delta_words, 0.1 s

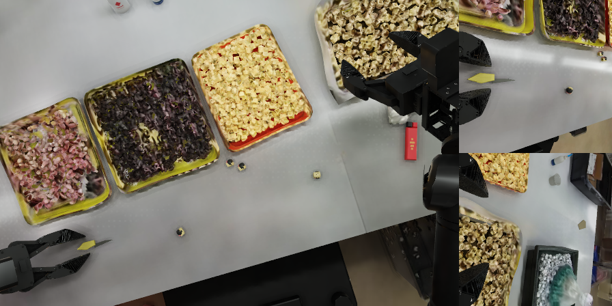R 207 715 256, -39 60 70, 87 -2 49, 92. L -356 824 -126, 62 76 19, 29 0 -96, 32. Camera 847, -6 99 8, 100 6 0

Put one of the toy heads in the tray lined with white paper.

R left 9 up 3 near 28 tipnear 2 cw 1 tipright 1 L left 7 up 23 near 2 tipaway 0 open 1
